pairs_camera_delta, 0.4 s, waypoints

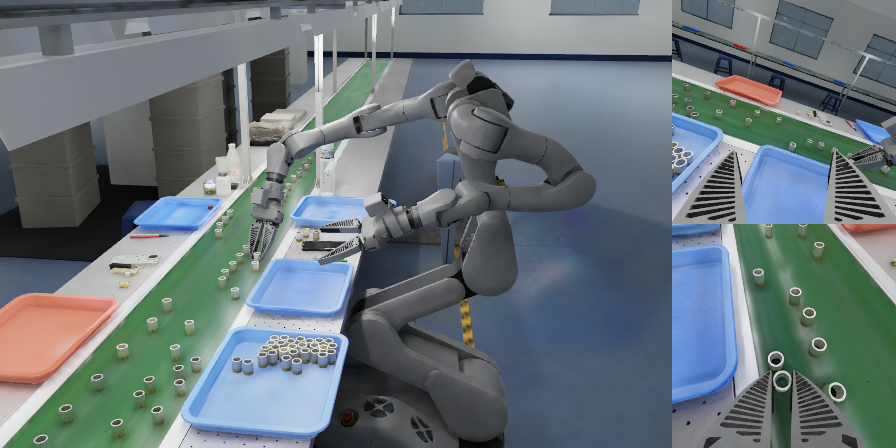R -251 99 2018, -20 97 -16, -92 -13 37, 24. L -34 54 1655, -93 28 25, 2 -62 79, 118. Camera 819, 0 -94 -34

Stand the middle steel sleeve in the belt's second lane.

R: position x=-4 y=-24 z=-9 rotation rx=-0.4 ry=-0.1 rz=+0.5 grip=-5
